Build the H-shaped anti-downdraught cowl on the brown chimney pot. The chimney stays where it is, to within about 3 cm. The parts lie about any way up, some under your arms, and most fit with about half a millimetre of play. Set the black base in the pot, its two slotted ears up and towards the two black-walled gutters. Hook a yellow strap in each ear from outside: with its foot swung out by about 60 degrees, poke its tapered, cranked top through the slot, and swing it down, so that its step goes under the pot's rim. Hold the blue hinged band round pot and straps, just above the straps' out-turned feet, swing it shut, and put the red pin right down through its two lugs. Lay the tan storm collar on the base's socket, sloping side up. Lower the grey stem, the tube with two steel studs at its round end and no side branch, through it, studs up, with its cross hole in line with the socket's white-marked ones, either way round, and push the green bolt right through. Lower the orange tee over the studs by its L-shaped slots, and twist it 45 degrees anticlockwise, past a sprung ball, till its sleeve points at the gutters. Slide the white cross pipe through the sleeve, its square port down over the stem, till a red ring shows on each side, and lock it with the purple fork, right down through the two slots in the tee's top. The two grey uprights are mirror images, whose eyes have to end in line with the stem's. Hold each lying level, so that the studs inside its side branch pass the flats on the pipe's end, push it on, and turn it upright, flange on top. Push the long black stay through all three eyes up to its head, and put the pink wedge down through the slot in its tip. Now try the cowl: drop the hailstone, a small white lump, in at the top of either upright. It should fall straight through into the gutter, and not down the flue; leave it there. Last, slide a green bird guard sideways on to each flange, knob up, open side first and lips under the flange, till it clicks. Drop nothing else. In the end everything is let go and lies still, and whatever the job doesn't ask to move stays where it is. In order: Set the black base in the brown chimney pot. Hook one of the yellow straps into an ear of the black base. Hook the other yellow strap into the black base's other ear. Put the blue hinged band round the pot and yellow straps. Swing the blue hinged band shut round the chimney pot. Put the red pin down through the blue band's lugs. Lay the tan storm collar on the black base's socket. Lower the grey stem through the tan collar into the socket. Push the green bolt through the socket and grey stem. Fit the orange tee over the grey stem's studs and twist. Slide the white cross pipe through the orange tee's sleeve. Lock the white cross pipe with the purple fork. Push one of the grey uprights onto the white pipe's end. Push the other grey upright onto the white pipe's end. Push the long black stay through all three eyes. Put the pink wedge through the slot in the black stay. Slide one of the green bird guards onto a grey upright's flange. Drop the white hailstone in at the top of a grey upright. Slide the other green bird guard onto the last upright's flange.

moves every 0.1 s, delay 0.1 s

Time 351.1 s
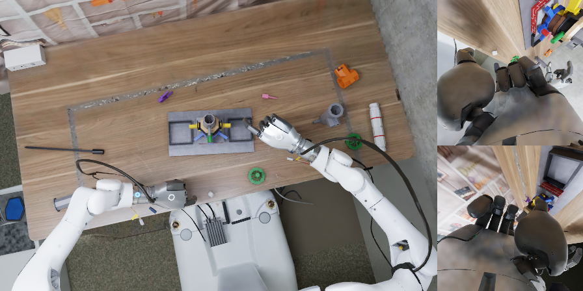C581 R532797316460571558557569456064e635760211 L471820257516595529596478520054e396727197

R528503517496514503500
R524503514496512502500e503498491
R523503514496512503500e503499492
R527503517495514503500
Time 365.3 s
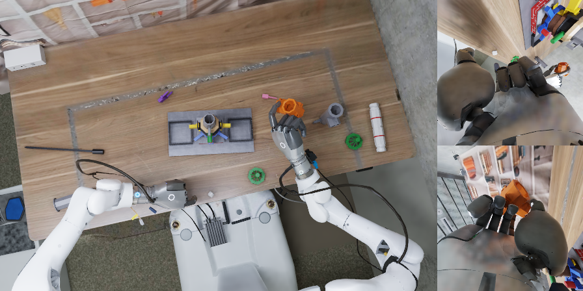C581 R554791327518514597556580478044e629767213 L471820257516595529596478520054e396727197

R479505483505486487490
R479503484506486487490
R479503484506486488490
R480504485506486488490
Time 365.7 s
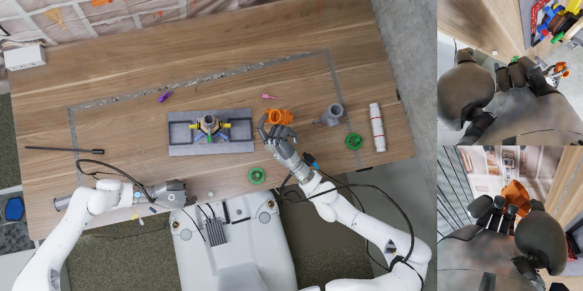C581 R544793319500504600572569497044e632762214 L471820257516595529596478520054e396727197

R480504485505486488490
R480504485505485488490
R479503485505485488490
R479504485505485488490
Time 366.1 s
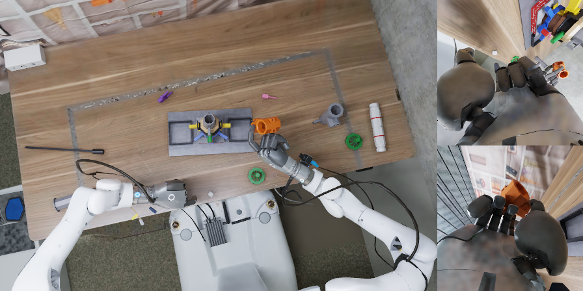C581 R536795312479499598581556518044e634758216 L471820257516595529596478520054e396727197

R478505485505485489490e501496504
R478505485504485489490e499498504
R479509487504485489490
R478511486504485490490
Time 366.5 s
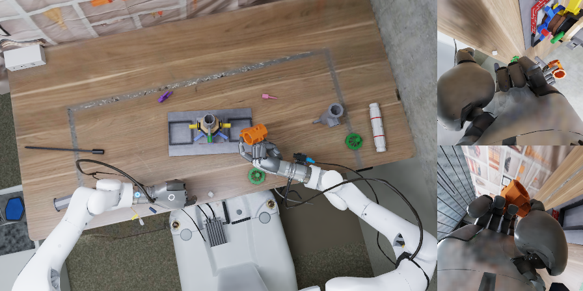C581 R526798305457499590583540539044e634756218 L471820257516595529596478520054e396727197

R478514487504485490490
R477516486504485490490
R476518487503484489490
R475518487503484489490
